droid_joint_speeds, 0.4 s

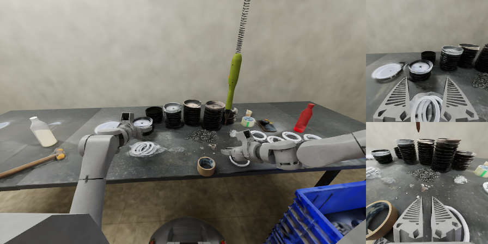R joints 24 -71 -153 -120 88 8 -24, 341 -211 52, 73 29 -62, 37 -93 1, 28. L joints 80 4 -6 -124 -1 64 -5, 436 278 144, 91 0 -42, 0 -100 -1, 118. Base. Camera -232 24 567, 87 0 -50, 0 -100 -1

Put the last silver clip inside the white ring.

[-0.47, 0.37, 0.22, 0.08, 0.01, 0.43, -0.29, 0.79, 0.00, 0.00, 0.00, 0.00, 0.00, 0.00, 0.00, 0.01, 0.000, 0.000, 0.000]
